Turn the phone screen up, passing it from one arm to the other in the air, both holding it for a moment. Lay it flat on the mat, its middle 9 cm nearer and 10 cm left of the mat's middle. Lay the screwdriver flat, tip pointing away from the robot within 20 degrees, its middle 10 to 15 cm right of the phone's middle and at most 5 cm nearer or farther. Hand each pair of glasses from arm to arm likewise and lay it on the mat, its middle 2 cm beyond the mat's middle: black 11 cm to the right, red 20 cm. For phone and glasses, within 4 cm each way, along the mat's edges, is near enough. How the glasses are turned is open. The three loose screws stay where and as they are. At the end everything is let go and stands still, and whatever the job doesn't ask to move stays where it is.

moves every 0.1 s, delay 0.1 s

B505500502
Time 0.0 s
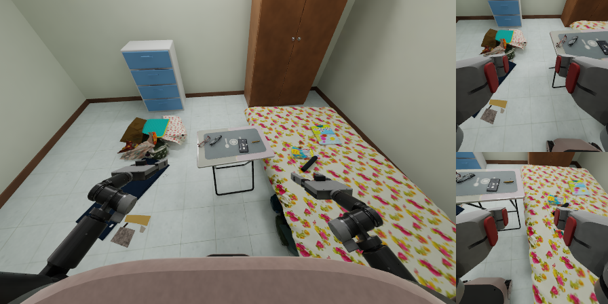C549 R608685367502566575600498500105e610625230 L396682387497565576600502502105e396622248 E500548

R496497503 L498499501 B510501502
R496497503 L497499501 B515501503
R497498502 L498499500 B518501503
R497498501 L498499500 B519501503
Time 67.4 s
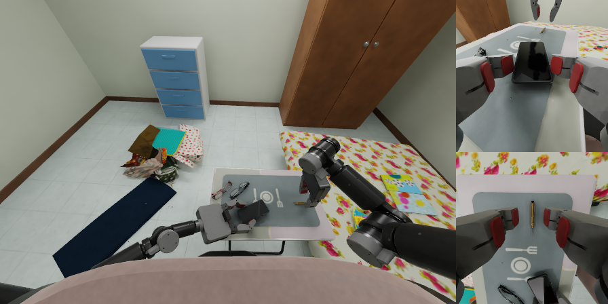C549 R606691336520598501499501400060e608604281 L531698320582545534538502407061e412624243 E500548

R500500500500500500506
hold
R500500500500500500505
hold
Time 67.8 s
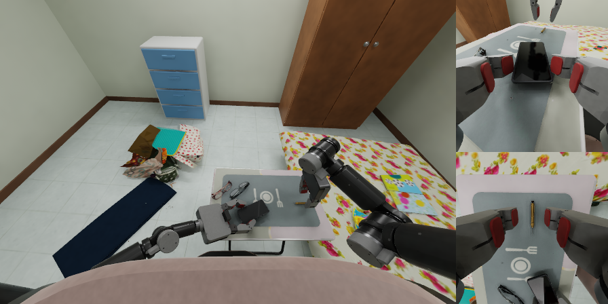C549 R606691336520598501499501400060e608604281 L531698320582545534538502407061e412624243 E500548

hold
hold
hold
R500501500500500500506
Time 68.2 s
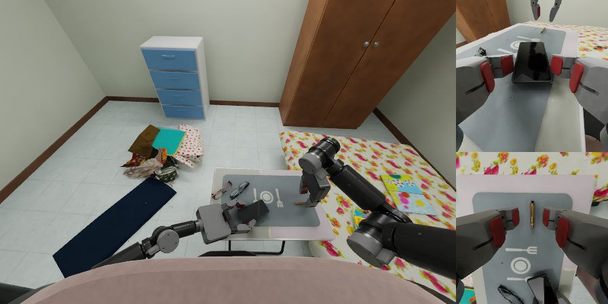C549 R606691336520598501499501400061e608604281 L531698320582545534538502407061e412624243 E500548

hold
Le503501496
Le503500496
hold
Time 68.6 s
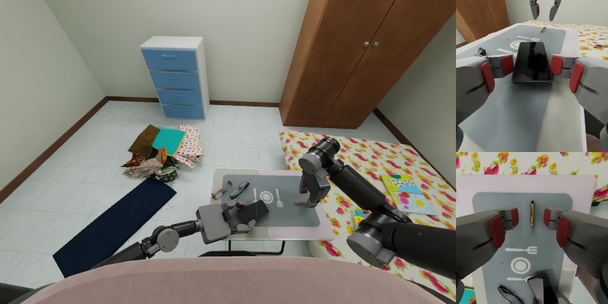C549 R606691336520598501499501400058e608604281 L531698320582545534537503407061e413624243 E500548

R500500500500500500507
hold
hold
hold
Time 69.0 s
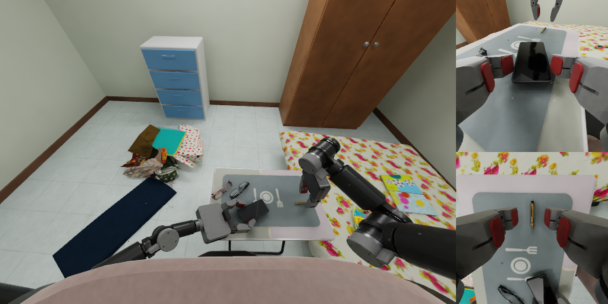C549 R606691336520598501499501400061e608604281 L531698321582545534537503407061e413624243 E500548

hold
R500500500500500500506
hold
R500500500500500500505
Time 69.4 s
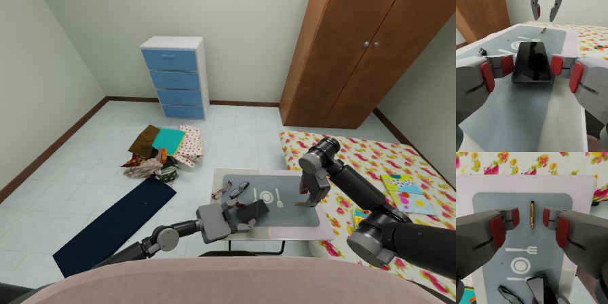C549 R606691336520598501499501400065e608604281 L531698321582545534537503407061e413624243 E500548

hold
hold
hold
hold
